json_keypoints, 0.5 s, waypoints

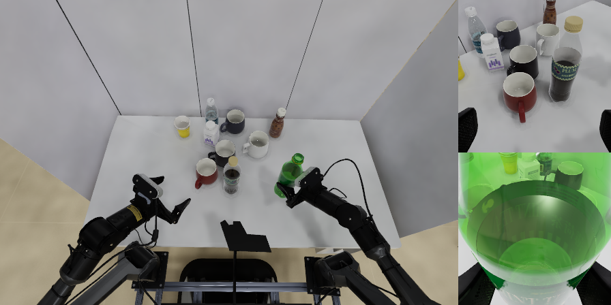R 233 -146 223, 66 59 -47, 67 -75 0, 60. L 160 198 269, 69 -50 -52, -60 -80 -2, 100. Camera -90 47 921, 51 -1 -86, 3 -100 3
{"right": {"points": [154.0, -216.1, 279.7, 206.2, -115.8, 222.7, 259.6, -175.7, 222.8]}, "left": {"points": [77.2, 258.5, 331.4, 124.4, 150.3, 267.8, 195.9, 246.2, 270.4]}}

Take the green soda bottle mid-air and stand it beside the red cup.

{"right": {"points": [149.0, -160.8, 285.9, 175.4, -54.6, 232.8, 211.4, -71.0, 232.7]}, "left": {"points": [87.3, 189.3, 379.4, 92.4, 70.1, 318.2, 193.3, 134.3, 318.6]}}
